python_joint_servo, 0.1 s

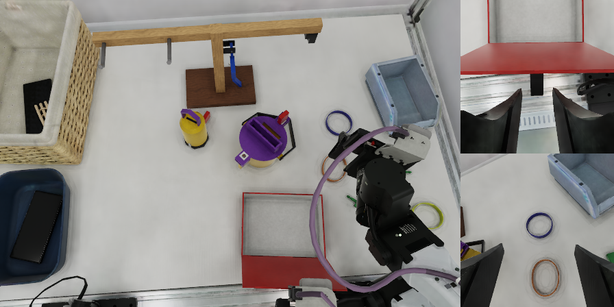R joints 19 54 20 13 35 25, 301 -289 148, 90 -31 -30, -38 -91 -18, 80. L joints -104 124 110 -85 -50 -103, 12 -104 147, 76 -9 -65, -11 -99 1, 33. Camera 68 -4 811, 33 -1 -94, -7 -100 -1
right.servo_j([0.328, 0.946, 0.345, 0.226, 0.606, 0.436])
right.gripper.move(0.080)
left.servo_j([-1.816, 2.157, 1.917, -1.478, -0.867, -1.801])
left.gripper.move(0.033)

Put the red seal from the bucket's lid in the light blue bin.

right.servo_j([0.487, 1.166, 0.646, -0.205, 0.853, 0.754])
right.gripper.move(0.041)
left.servo_j([-1.835, 2.139, 1.925, -1.496, -0.893, -1.794])
left.gripper.move(0.034)
